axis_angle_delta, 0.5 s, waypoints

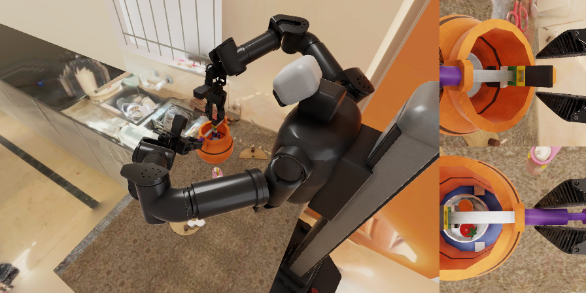R 463 -42 247, -1 12 -99, 100 6 0, 40. L 454 76 203, 5 -82 -57, -100 -6 0, 19. Camera -93 565 987, 43 -50 -75, -76 -65 0

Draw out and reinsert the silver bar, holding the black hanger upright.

right position: -0.2 0.2 -0.4; rotation: 0.05 0.15 -0.99 0.2; gripper: 0.0
left position: 0.0 0.4 0.0; rotation: -0.05 0.28 0.96 0.6; gripper: 0.0
